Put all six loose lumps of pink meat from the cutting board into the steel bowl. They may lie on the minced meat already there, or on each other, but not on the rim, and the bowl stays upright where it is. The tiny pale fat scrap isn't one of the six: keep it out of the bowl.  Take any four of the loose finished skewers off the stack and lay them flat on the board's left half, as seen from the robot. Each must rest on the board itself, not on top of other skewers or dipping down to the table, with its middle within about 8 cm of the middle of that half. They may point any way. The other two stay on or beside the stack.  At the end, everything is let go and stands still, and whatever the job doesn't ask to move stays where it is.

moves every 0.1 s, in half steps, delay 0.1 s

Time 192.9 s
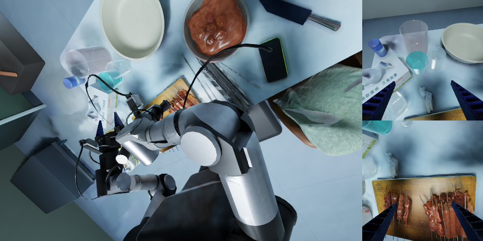C624 R411656174467594502577526559103e486571206 L361636162455556570585502553103e423635074

R513484516
R510486514499496502500
R508490513
R506492509
R507494507
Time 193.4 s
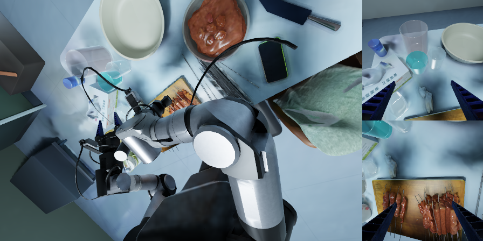C624 R414653179466594500575527561103e492569209 L361636162455556570585502553103e423635074

R506494506497498501500
R506494506
R506494509500498500500
R504496505
hold
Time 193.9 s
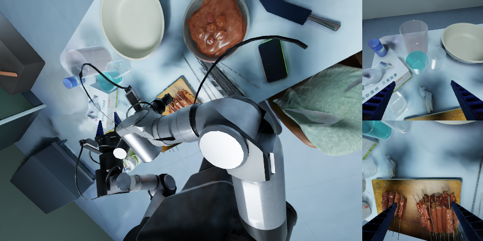C624 R415651181466594499574527562103e494568210 L361636162455556570585502553103e423635074

hold
hold
hold
hold
hold
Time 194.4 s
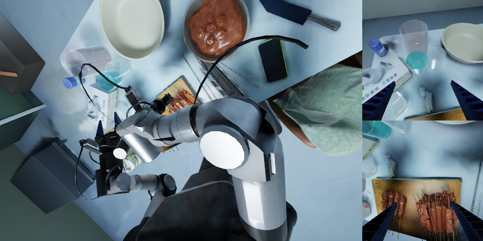C624 R415651181466594499574527562103e494568211 L361636162455556570585502553103e423635074

hold
hold
hold
hold
hold
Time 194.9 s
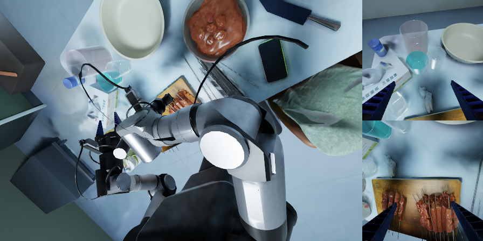C624 R415651181466594499574527562103e494568211 L361636162455556570585502553103e423635074

hold
hold
hold
hold
hold
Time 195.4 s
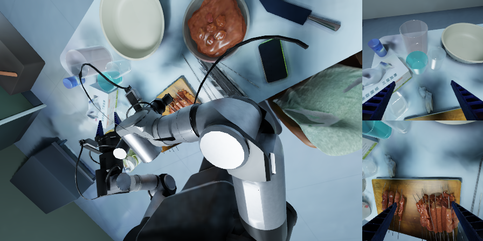C624 R415651181466594499574527562103e494568211 L361636162455556570585502553103e423635074

done
